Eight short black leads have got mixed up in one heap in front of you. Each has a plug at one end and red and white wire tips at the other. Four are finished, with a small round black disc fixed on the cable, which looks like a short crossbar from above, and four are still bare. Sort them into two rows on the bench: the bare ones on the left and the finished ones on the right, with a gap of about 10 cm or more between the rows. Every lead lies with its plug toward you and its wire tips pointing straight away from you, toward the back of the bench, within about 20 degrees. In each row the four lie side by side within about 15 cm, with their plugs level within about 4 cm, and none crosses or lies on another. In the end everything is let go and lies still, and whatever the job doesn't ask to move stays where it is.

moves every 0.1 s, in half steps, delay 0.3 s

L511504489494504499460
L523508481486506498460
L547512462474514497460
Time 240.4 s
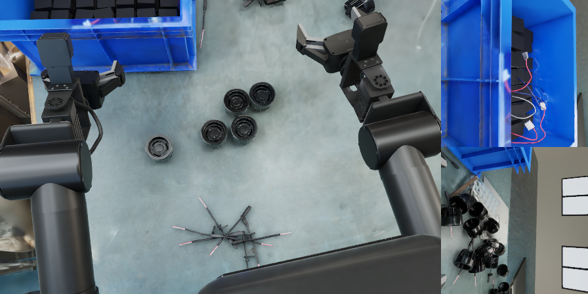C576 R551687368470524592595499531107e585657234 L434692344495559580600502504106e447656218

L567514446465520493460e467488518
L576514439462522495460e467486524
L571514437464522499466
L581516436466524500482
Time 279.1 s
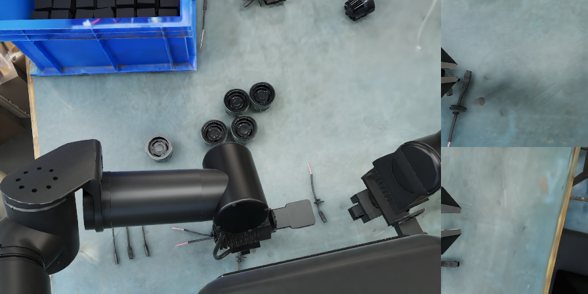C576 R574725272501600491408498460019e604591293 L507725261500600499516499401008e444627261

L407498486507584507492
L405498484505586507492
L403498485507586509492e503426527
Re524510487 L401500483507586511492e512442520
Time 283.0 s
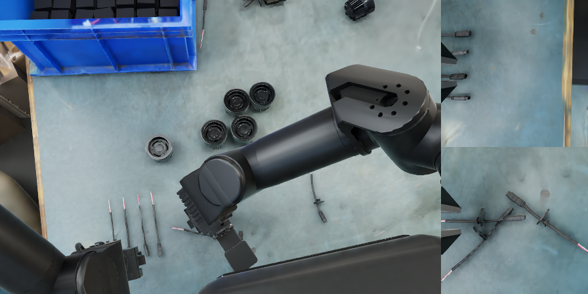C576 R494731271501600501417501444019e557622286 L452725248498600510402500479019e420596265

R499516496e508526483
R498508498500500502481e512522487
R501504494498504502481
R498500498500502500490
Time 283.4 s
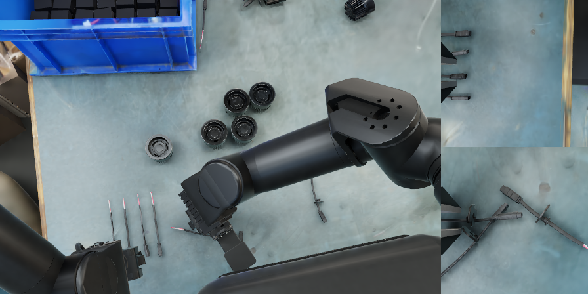C576 R494736271501600501417501445019e557627283 L452725248498600510402500479019e420596265

hold
hold
hold
R498492500
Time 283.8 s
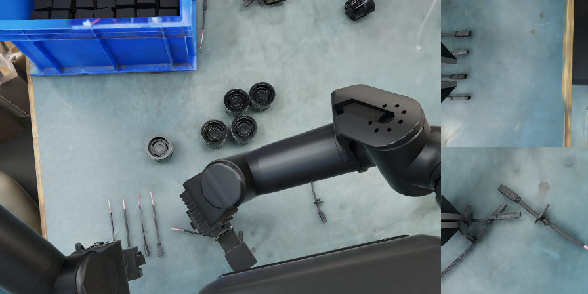C576 R495737270500600501416501445003e559629281 L452725248498600510402500479019e420596265

R498484500
R500464502
R501450504e533496510
R499456506e532502504
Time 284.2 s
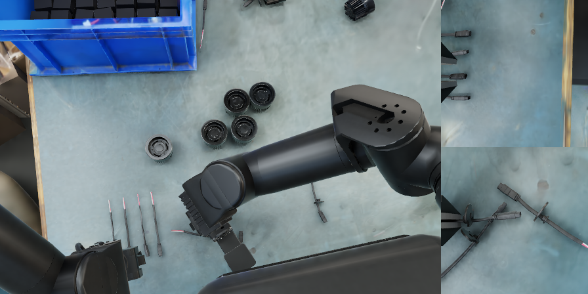C576 R494736270500600500416501445003e559629282 L452725248498600510402500479019e420596265

R498470500
R500486498
R500496500
hold
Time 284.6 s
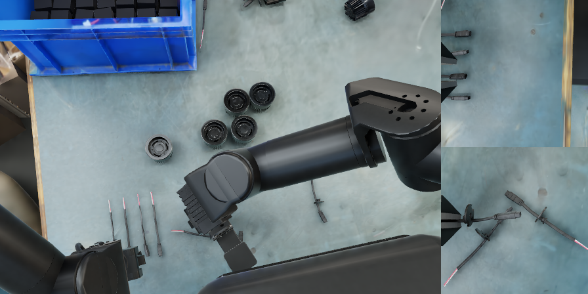C576 R494728271500600501416501446003e563628283 L452725248498600510402500479019e420596265

hold
R515500506500502500498
R529500510502506500498
R558500522506514501498
R579500526506520503498
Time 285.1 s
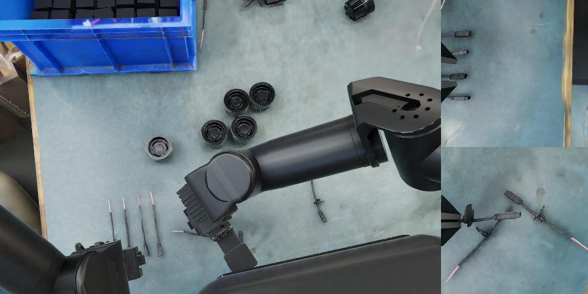C576 R494727270500600500416500446003e565628284 L452725248498600510402500479019e420596265

R599502529506524503498e610504492
R603502532508524503498e613502482
R605504530508526503498
R605502528506526503498
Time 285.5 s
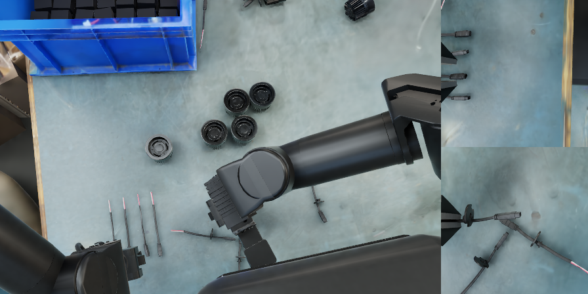C576 R507727275499600505411501455003e578628284 L452725248498600510402500479019e420596265

R605504528506526503498
R603504532508526503498
R587516525506522503498
R574528520504516502498
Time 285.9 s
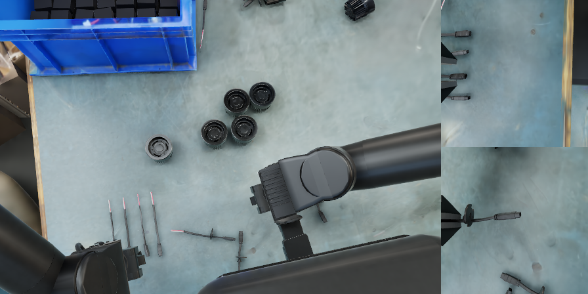C576 R530728283498599511403501475003e601626280 L452725248498600510402500479019e420596265

R541536509502508502498
R518538500
R502528496
R501520496
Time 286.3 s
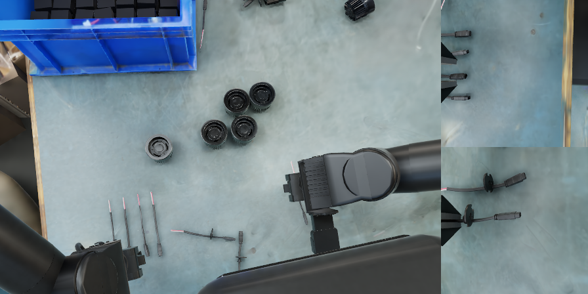C576 R543731287497599515401499486003e612624276 L452725248498600510402500479019e420596265

R500510498500500500518
R498504498500500500518
R498502498500500500514
hold
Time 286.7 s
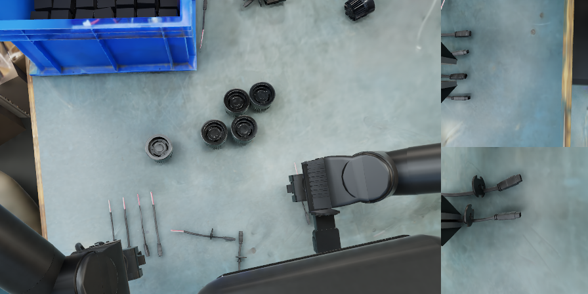C576 R545736287497599515401499486004e611625275 L452725248498600510402500479019e420596265

hold
hold
hold
R500486500
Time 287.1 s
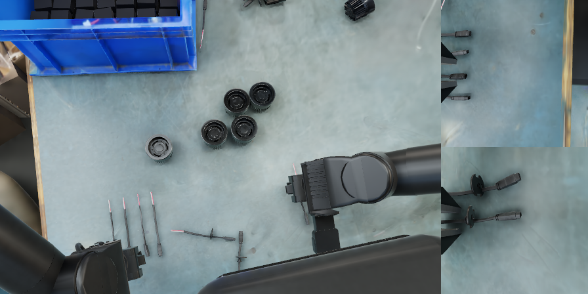C576 R544736287497599515401499487019e611625275 L452725248498600510402500479019e420596265

R500470500
R478446495500488502500
R457432488499474504500
R422452478501456508500e475494521
R401478471503444510500e448510526
R388496461502440512500
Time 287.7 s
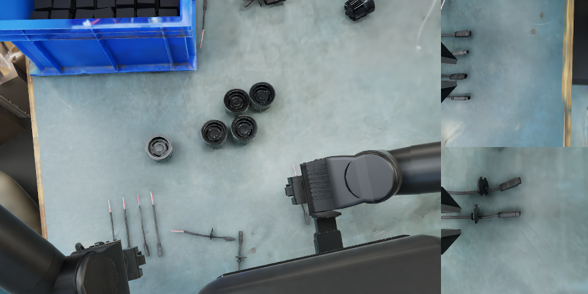C576 R542729285496599514402499480019e611623276 L452725248498600510402500479019e420596265

R390502462504440513500
R392504462506438513500
R392502462508438513500
R394502462512440514500
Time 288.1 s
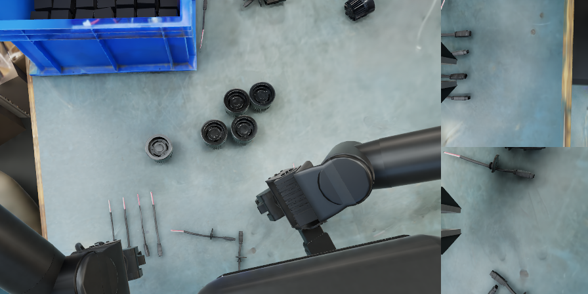C576 R522725278483598511418492444019e601624281 L452725248498600510402500479019e420596265

R394504462512440514500
R396506460514442514500
R396504464516444514500e412510493
R425504470513458510500e439512488
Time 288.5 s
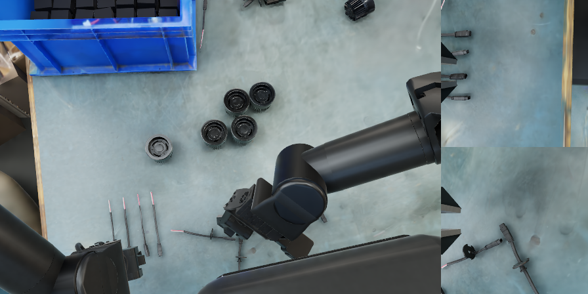C576 R500726270469595507451490413019e582626285 L452725248498600510402500479019e420596265

R450500477507476507500
R477500489504488502500
R495502495
hold
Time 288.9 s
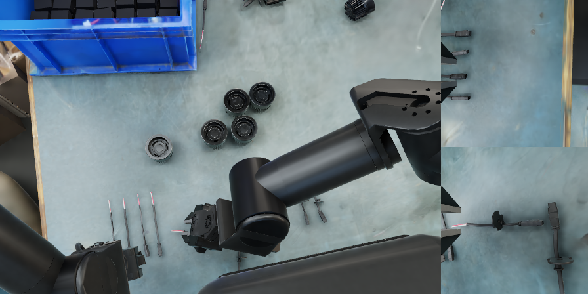C576 R482727263459591504484497401019e567627285 L452725248498600510402500479019e420596265

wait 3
R502506502498502500500
R502512502498506500500
R498522502498508500500
R494530501498506500500
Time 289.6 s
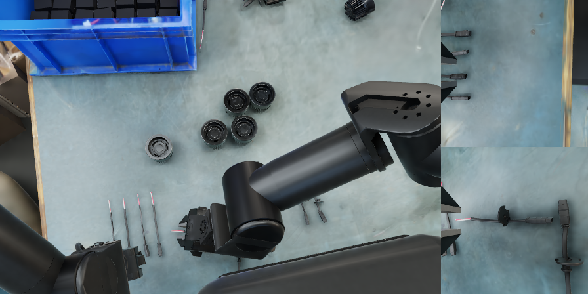C576 R480727262458591503487497401019e565627284 L452725248498600510402500479019e420596265

R492528499e497530475
R492526497e499530474
R495520495
R496516498
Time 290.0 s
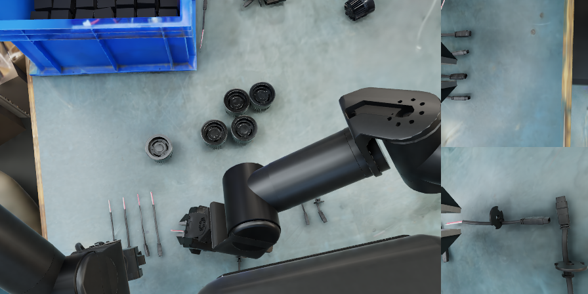C576 R479733264459591504484497401019e564630282 L452725248498600510402500479019e420596265

R496506498500500500481
R496502498500500500481
R498500498500500500490
hold
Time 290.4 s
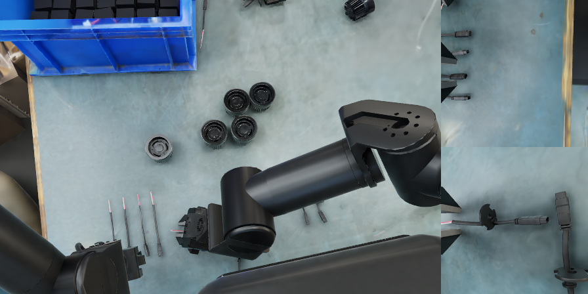C576 R479736263459591504483497401011e564633279 L452725248498600510402500479019e420596265

hold
hold
R500492498
R500482500
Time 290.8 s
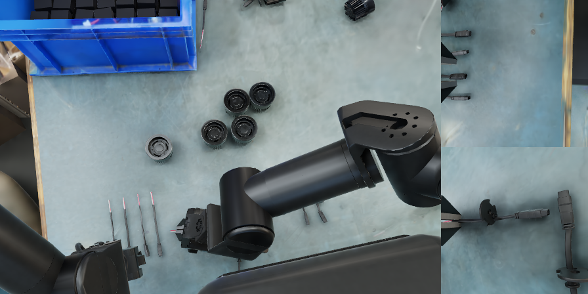C576 R478736263459591504483497401003e563633279 L452725248498600510402500479019e420596265

R500464502e520500505
R499448506e525496507
R498454504
R498468502
R499484506
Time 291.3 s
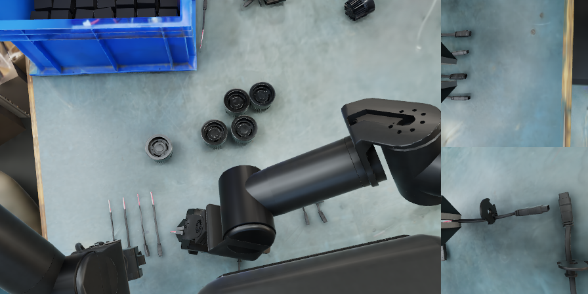C576 R479730263459591504484497401003e565633280 L452725248498600510402500479019e420596265

R499494504
R501498504
R501498504
R501498504
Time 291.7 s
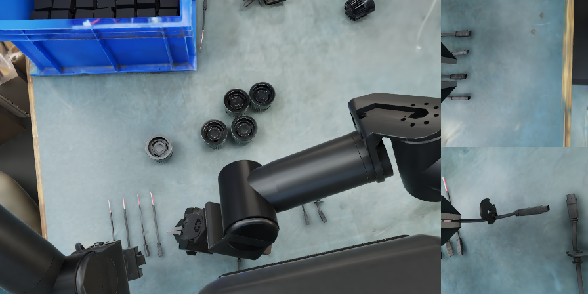C576 R478726262459591503484496401003e567632281 L452725248498600510402500479019e420596265

R501500504
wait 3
R515500510498510498499
R530500516495520495499
R563500530491542491499
R587500544491558489499
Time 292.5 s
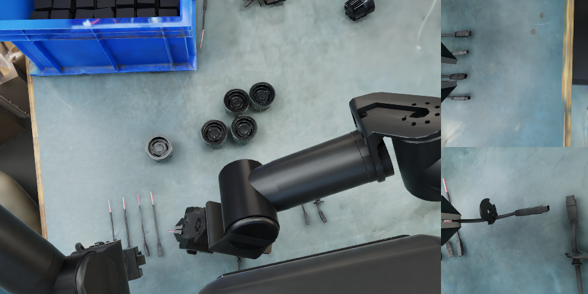C576 R479725263459591504482496402003e569632281 L452725248498600510402500479019e420596265

R602504550491566491499
R607504548491568491499
R609504548493570493499
R606502550497570496499
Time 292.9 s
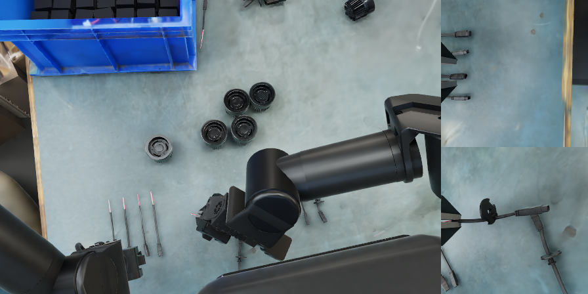C576 R493725271468594512451494413003e580634279 L452725248498600510402500479019e420596265

R611504547499570496499
R609504546502570496499e582506442
R600514541504564499499e566508442
R590524534504558502499
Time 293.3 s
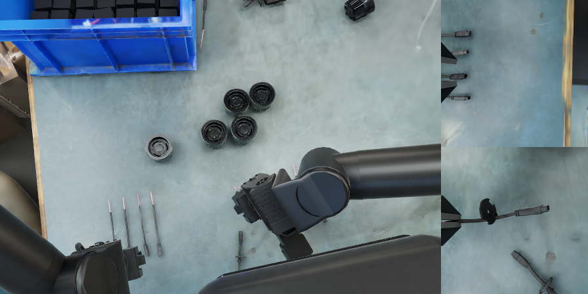C576 R517725285483596524411496454003e601635271 L452725248498600510402500479019e420596265

R556536515502534500499
R524544503500512500499
R502536496
R501524496
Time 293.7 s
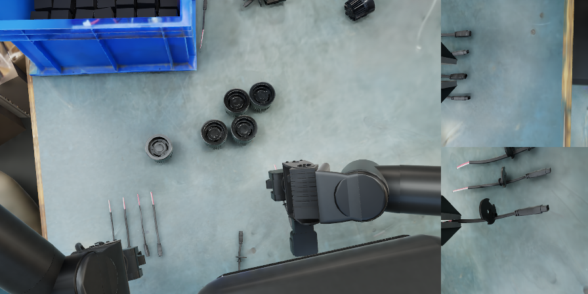C576 R533728292493595531401496489003e611636263 L452725248498600510402500479019e420596265

R497512496500500500519
R497506496500500500519
R497502496500500500514
R499502496
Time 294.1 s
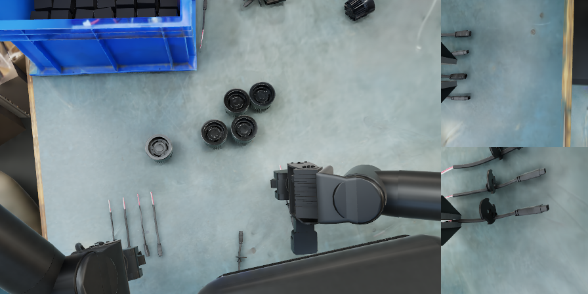C576 R535734293494595532400496492005e611638261 L452725248498600510402500479019e420596265

R499502496
R499502496
hold
R498488500
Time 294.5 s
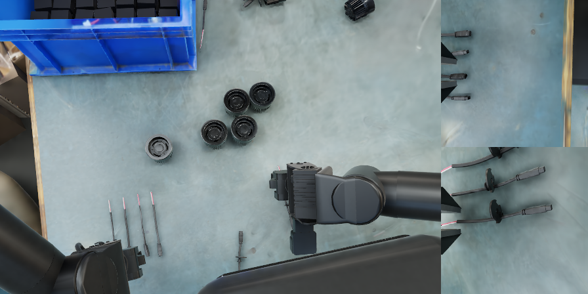C576 R535734293494595532400496493019e611638261 L452725248498600510402500479019e420596265

R498476500
R488458484494502499500
R478446471490504499500
R452462447484504500500
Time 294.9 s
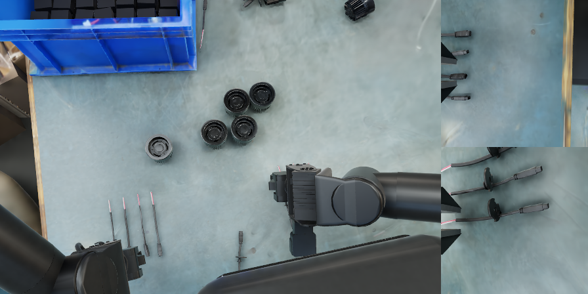C576 R535732292494595531400496492019e610638261 L452725248498600510402500479019e420596265

R441486430480506499500
R430500416478508501500
R432508415476508499500
R436510417476508497500
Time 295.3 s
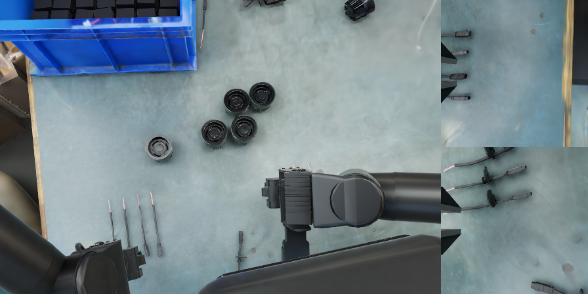C576 R527725282497598521400498497019e607639261 L452725248498600510402500479019e420596265

R438508421478508497500
R453506441484504500500
R471506462490502501500
R490504483494502499500
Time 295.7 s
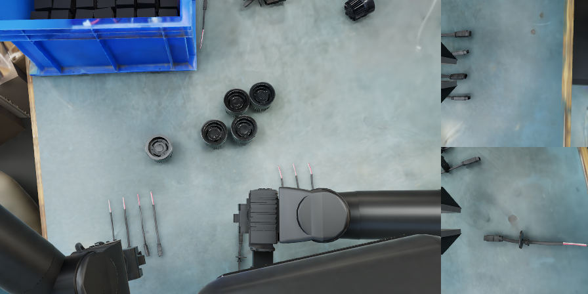C576 R514727265500600505400500503019e598646258 L452725248498600510402500479019e420596265

R497500494
hold
hold
hold
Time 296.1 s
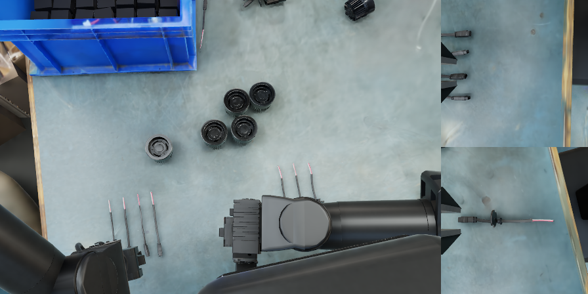C576 R511727260499600500400499504019e593648257 L452725248498600510402500479019e420596265

R500508500
R500516500500498498500
R500528498
R500534498
R502534500
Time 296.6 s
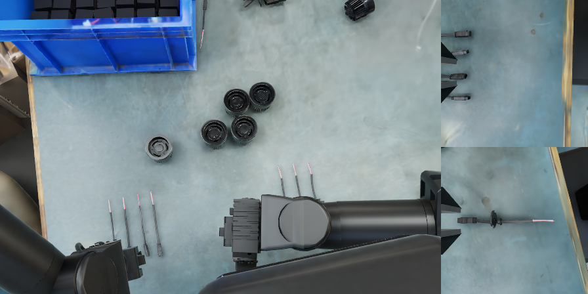C576 R511728260500600500400500504019e593648256 L452725248498600510402500479019e420596265

R500530498
R500522498
R500516498
R498508498500498500481
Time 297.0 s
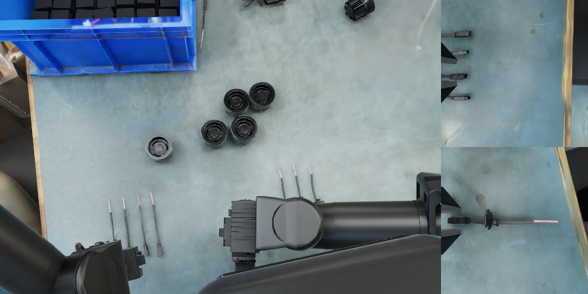C576 R511735261500600500400500504019e591649256 L452725248498600510402500479019e420596265

R498502498500498500481
R500500500500500500490
R500500500500500500493
R500500500502500500493
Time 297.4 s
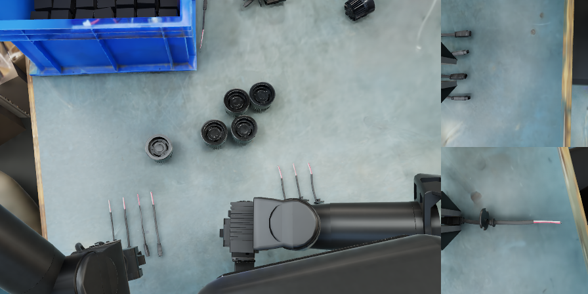C576 R511737260501600500400501503008e590650256 L452725248498600510402500479019e420596265

R500500500502500500493
R500492498
R500484498
R502466500
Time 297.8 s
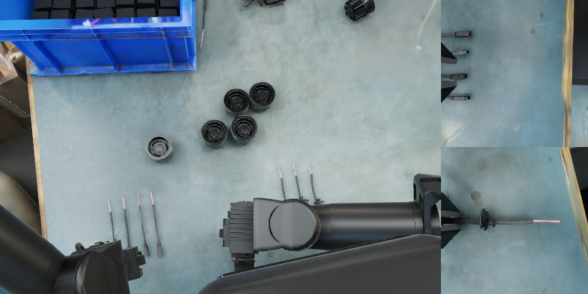C576 R511737261501600500400501503008e590650256 L452725248498600510402500479019e420596265

R502452502
R499458504
R499470506
R501486504
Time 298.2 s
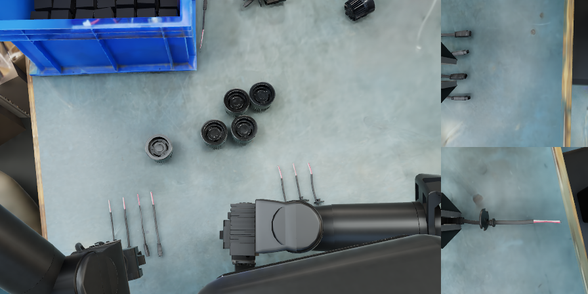C576 R511732260501600500400501503008e591649256 L452725248498600510402500479019e420596265

R499496504
R501498504
hold
hold
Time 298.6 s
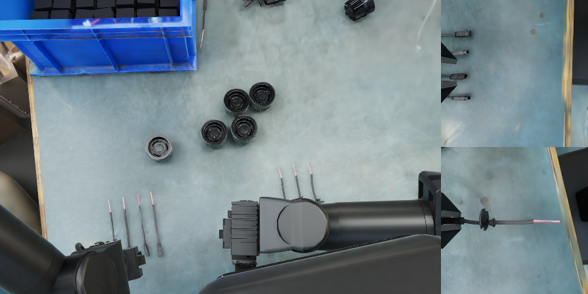C576 R510727260500600500400500503008e593648256 L452725248498600510402500479019e420596265

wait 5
R501500506502510502493
R500500512506522503493
R501502520510544503493
R501502526513562506493
R498502528515572512493
